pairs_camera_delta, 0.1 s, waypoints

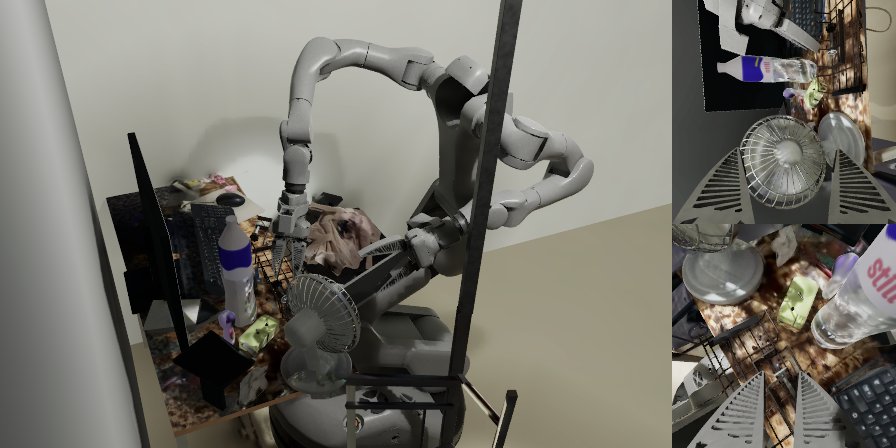R -140 141 1819, -12 96 26, -98 -15 10, 41. L 86 119 1619, -89 46 -6, 34 73 59, 119. Camera 1241, 0 -83 -56

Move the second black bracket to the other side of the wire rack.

R: position x=-1 y=-4 z=+18 rotation rx=+1.9 ry=-10.2 rz=-7.7 grip=+8
